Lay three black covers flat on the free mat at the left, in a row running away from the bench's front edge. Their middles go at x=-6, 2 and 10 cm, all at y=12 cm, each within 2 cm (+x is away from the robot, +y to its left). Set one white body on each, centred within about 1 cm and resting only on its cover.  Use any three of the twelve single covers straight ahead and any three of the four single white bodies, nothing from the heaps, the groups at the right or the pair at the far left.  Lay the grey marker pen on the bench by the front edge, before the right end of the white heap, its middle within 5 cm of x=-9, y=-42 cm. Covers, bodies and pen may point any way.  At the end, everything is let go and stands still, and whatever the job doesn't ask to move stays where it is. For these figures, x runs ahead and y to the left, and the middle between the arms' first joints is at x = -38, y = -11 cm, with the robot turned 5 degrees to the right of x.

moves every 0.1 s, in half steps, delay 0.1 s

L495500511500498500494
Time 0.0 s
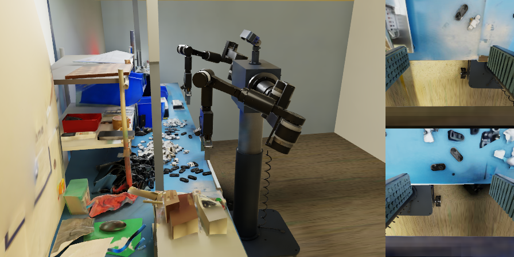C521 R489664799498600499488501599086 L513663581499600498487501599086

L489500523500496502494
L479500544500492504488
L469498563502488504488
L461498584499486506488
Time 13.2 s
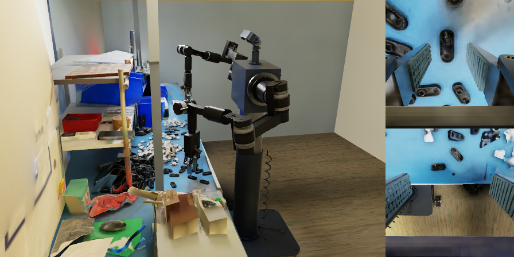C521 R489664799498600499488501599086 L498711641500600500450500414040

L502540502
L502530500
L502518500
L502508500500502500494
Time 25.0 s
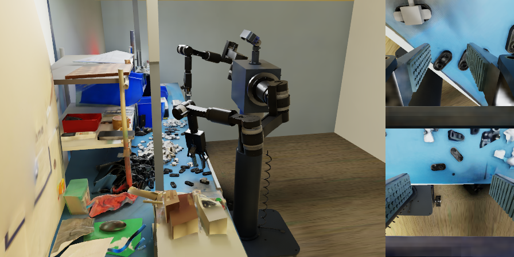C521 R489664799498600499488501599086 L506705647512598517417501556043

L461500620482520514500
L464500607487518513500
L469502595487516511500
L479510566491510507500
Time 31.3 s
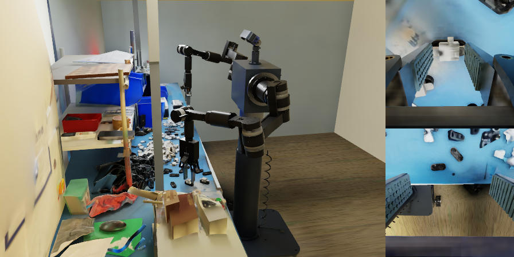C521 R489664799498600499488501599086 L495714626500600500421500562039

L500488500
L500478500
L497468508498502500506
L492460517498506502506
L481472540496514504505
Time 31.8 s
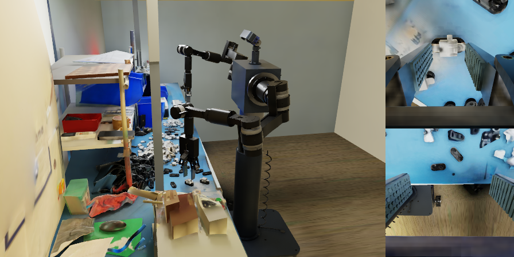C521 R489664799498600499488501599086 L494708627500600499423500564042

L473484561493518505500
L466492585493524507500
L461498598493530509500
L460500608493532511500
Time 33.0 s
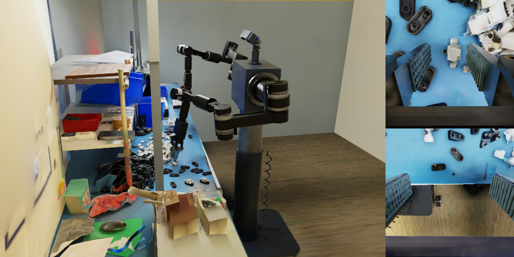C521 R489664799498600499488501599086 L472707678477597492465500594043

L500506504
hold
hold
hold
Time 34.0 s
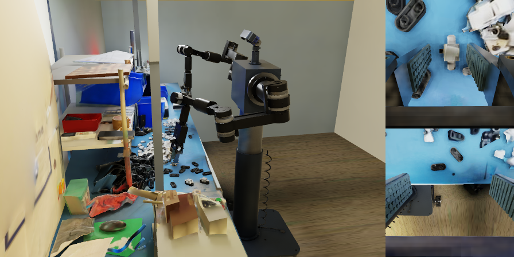C521 R489664799498600499488501599086 L472713679478597492465500594043

L500516500
L502514500
L502512500
L500510500
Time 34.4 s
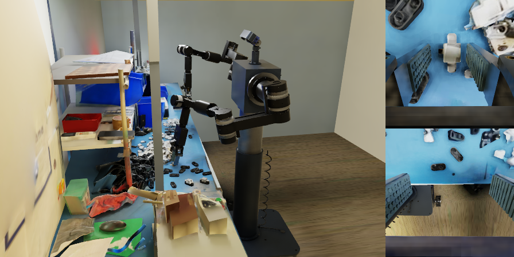C521 R489664799498600499488501599086 L473716678478597492465500594043

L500508500
L500506500
L500506500
L500504500500500500494
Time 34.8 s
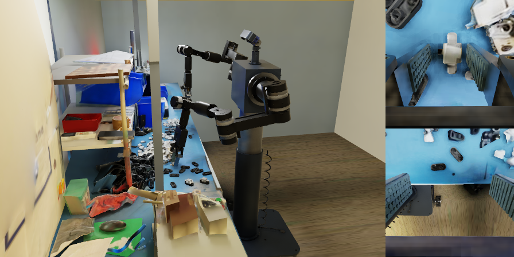C521 R489664799498600499488501599086 L472718678478597492465500594043

L500502500500500500494
L500500500500500500488
L500500500500500500488
L500500500500500500488
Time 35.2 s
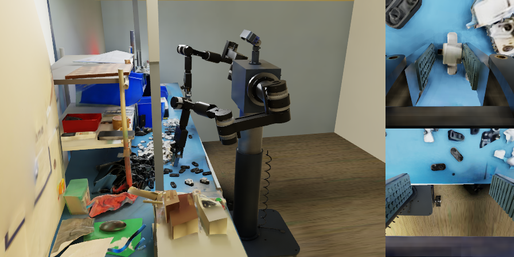C521 R489664799498600499488501599086 L472718678478597492465500594031

L500500500500500500488
L500500502500500500494
L500486500500500500494
L500474500500500500494
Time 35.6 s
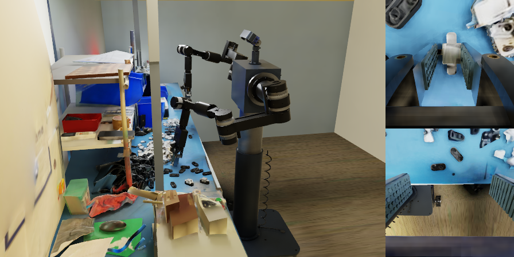C521 R489664799498600499488501599086 L473718679478597492465500594027

L501462494500494500504
L500452486500490500500
L500460460500472502500
L501470436500456502500
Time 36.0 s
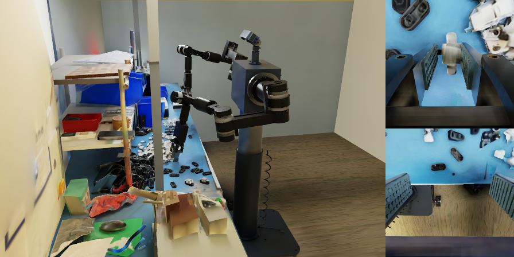C521 R489664799498600499488501599086 L473710677478597490459500591027

L502484412500442500500
L503496396500430500500
L505500384498422498500
L503500380500418498500
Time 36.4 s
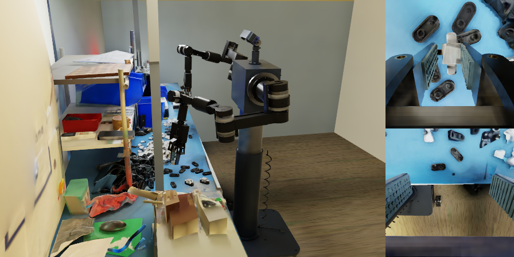C521 R489664799498600499488501599086 L474707657485597481421500562027

L503500384500422500500
L505500386498424500500
L505502402500434500500
L501504416500444500500
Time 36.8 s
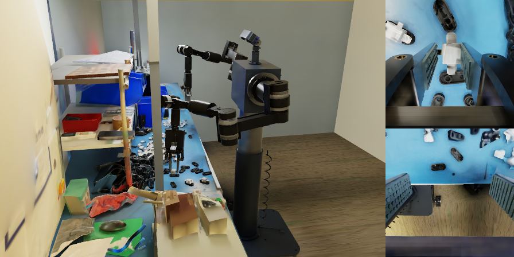C521 R489664799498600499488501599086 L475707633498597476400500507027

L502512442500462500500
L502518466500478500500
L500512484500490500500
L500508496
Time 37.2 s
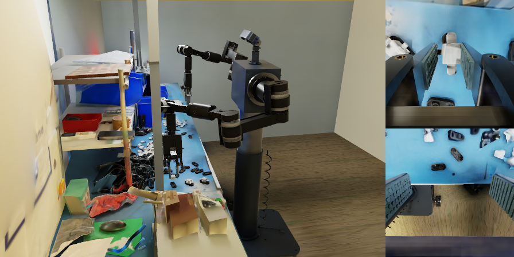C521 R489664799498600499488501599086 L475709622504597476402500481027

L500504500
hold
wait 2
L500508496
L498516496
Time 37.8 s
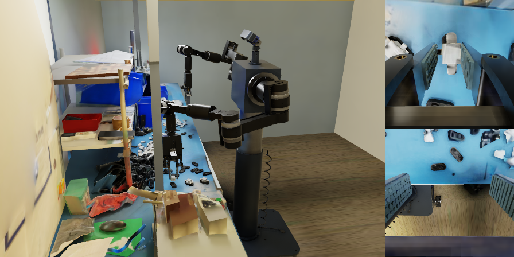C521 R489664799498600499488501599086 L475710622504597476402500481027

L498522496
L500524498
L500516500
L500510500
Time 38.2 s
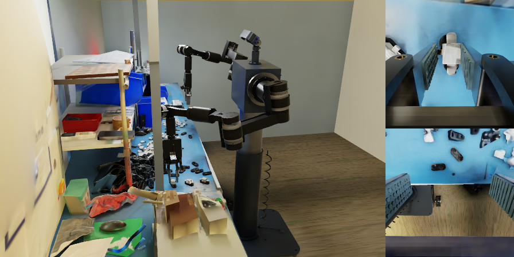C521 R489664799498600499488501599086 L475714621504597476402500480027

L500506500500500498517
L500502500500500498517
L500500502500500500514
hold
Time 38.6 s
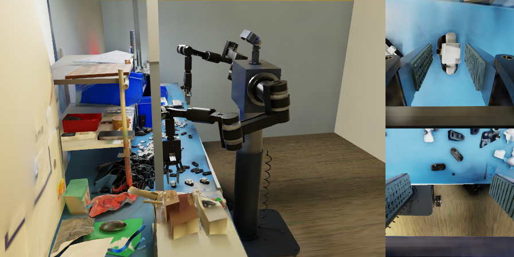C521 R489664799498600499488501599086 L474715621505597476402500480042

hold
hold
R490504495500502502494 L502488500
R483510490499504506494 L502476500
R468520480499506510488 L515456494504500500500
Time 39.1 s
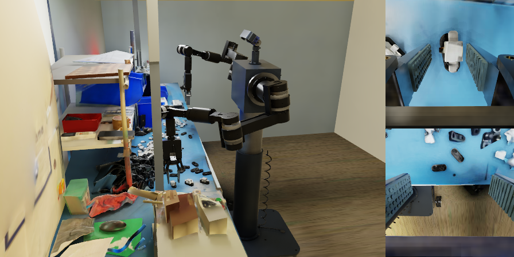C521 R488665798497600499489501599082 L475714622505597476402500481042

R453528471498508514488 L527440489508500503500
R436538461500510518488 L549434479516498504540
R427544454500512522488 L568432471522498504540
R415550446499512524488 L574442470522500504531
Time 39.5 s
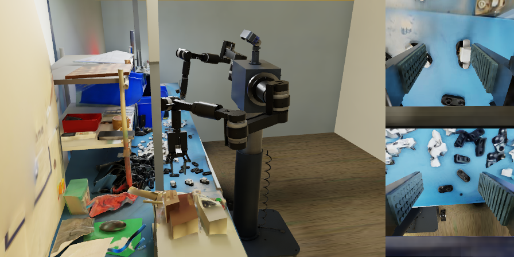C521 R476671791485599499497501600063 L484702619503599485402500481062

R408554444501514524488 L572452468522498504512
R402558437503514527493 L551474477516498504500
R397560432503514528500 L532492487510500501500
R393560430503514528500 L513496493
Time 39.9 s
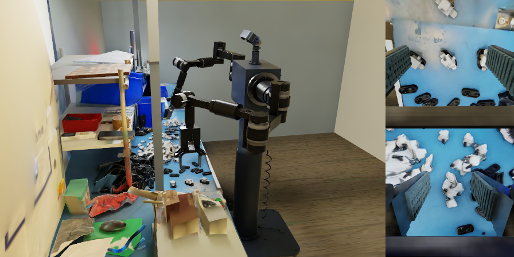C521 R455683778465594503510501600049 L497694614501600498402500480083

R393560430505514527500 L502498496
R395558428506512523500
R397556428506510523500
R403554429506510521500
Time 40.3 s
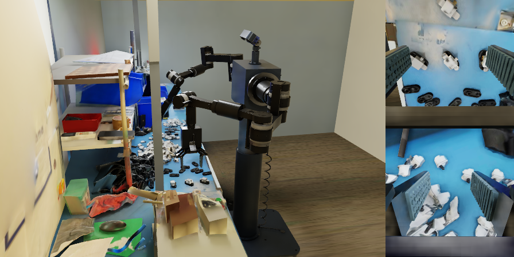C521 R431695764448585511521501598049 L498693614501600500402501480083

R404548437506510519500
R416542438504508515500
R426536444505506513500
R439528453503504510500
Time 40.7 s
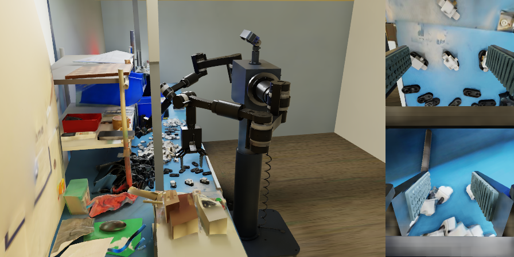C521 R409706751438576519530500596049 L498693614501600500402501480083

R450524458501502506500
R465514472502502504500
R480508482
R491504491
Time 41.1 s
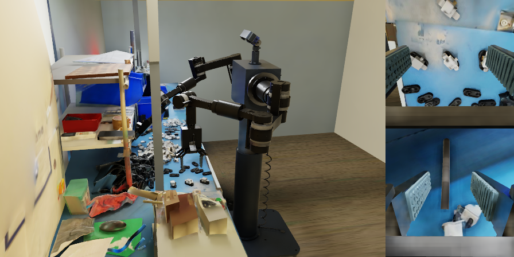C521 R402709745436574521531500595049 L498693614501600500402501480083

R498500496
hold
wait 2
R492508501500500500494
R486514502500500500494
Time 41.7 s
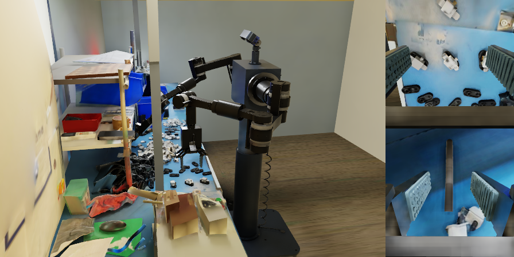C521 R400710744435573521531500595048 L498693613501600500402501480083

R481520504500500500488
R475526503500500500488
R477524506500500500488
R481520504500500500494
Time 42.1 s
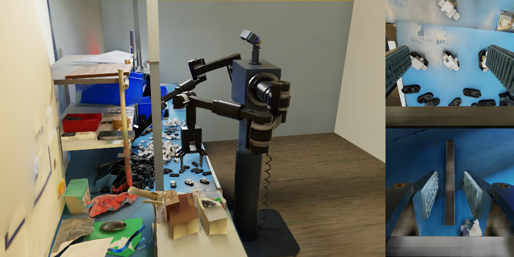C521 R396714746435573521531500595029 L498693613501600500402501480083

R488514503
R494508501
R498504500500500500488
R500502500500500500494
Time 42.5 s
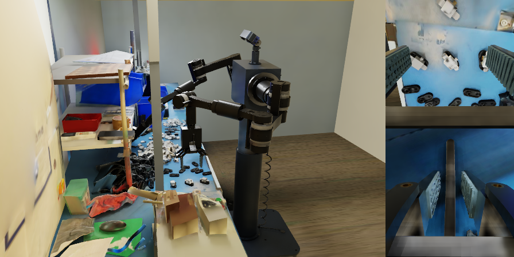C521 R393717746435573521531500595021 L498693613501600500402501480083

R500500500500500500489
R500500500500500500492
R500500500500500500495
R500500500500500500494
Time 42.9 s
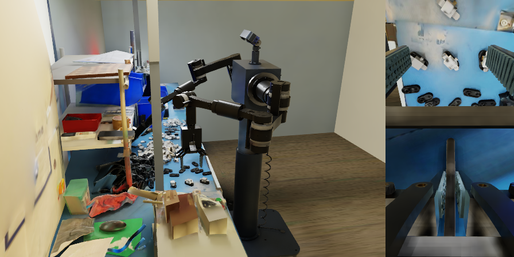C521 R394717746435573521531500595011 L498693613501600500402501480083

R500500500500500500495
R498488500500500500495
R500478500500500500504
R500468500
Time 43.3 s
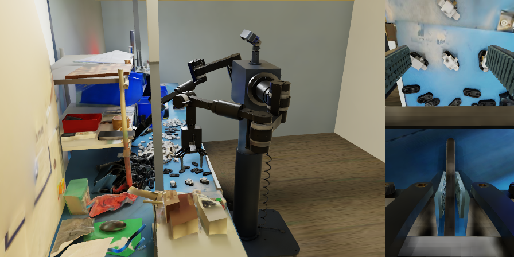C521 R393715746435573521531500595011 L498693613501600500402501480083

R500462502
R515466514500502500500
R527474525500506500500
R548470539500510500500
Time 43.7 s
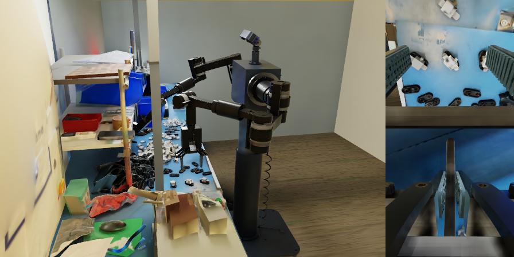C521 R397708748436573522533500595011 L498693613501600500402501480083

R563464547500510500500
R581462551500512500500
R595460549500516500500
R608462538502516500500
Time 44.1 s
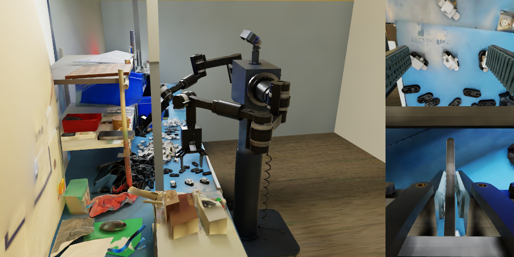C521 R414700757438574528542500591011 L498693613501600500402501480083

R617466531502518500500
R629478518500518500500
R636488509500518500500
R637496501500518500500
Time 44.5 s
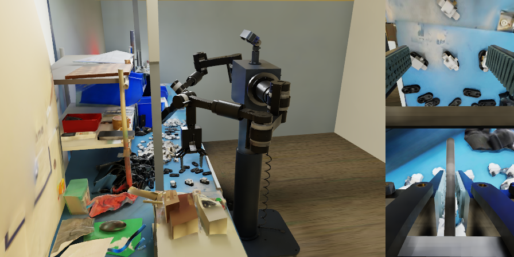C521 R442694762442573537554501584011 L498693613501600500402501480083

R639500495500518500500
R636502493500516498500
R630504492502516498500
R617522495502516500500
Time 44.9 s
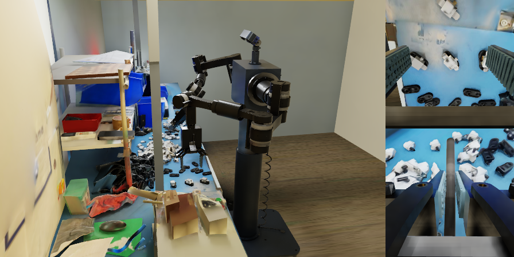C521 R467694762448573544565501576011 L498693613501600500402501480083

R609540498500514500500
R593554500500512498500
R578560503500510498500
R556558504500506498500
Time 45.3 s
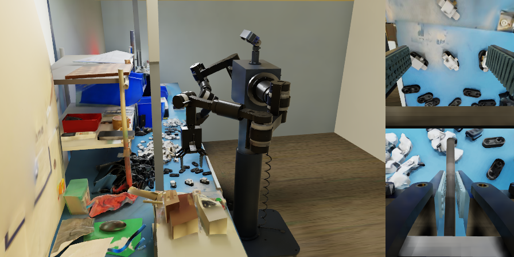C521 R489703761453573549572500569011 L498693613501600500402501480083

R540556502500504498500
R520544502
R506534501
R502522500
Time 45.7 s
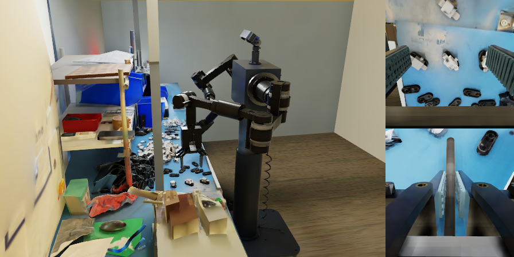C521 R496714762455573551575500567011 L498693613501600500402501480083

R502514500
R500506500500500500520
R500502500500500500520
R500500500500500500516
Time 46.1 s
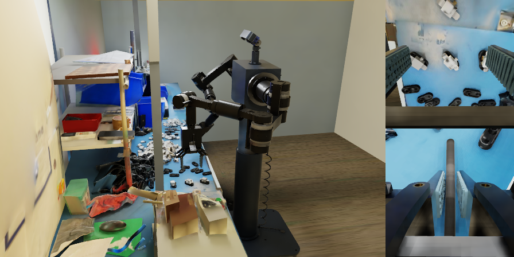C521 R496716762455573551575500566026 L498693613501600500402501480083

hold
hold
hold
R500490500
R500478500
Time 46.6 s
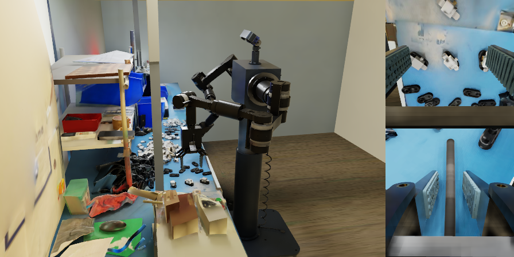C521 R496716762455573551575500567029 L498693613501600500402501480083

R494460503492500495500
R489446505485500488500
R476436513474500477540
R468432519463500470540
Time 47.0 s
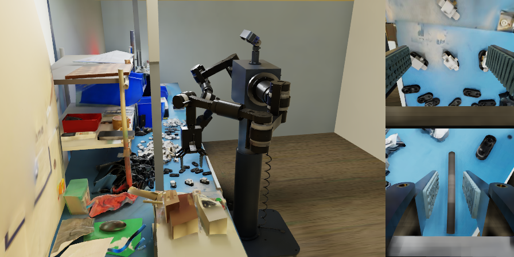C521 R495706763463583541574499568039 L498693613501600500402501480083

R465436522461502468540
R465442522463504470526
R478462518476506479514
R485478510485506490507
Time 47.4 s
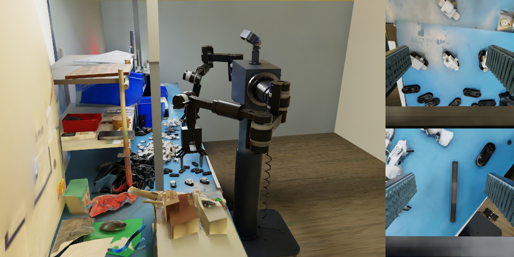C521 R489695766481596521574500568080 L498693613501600500402501480083

R494492503492502495500
hold
hold
hold
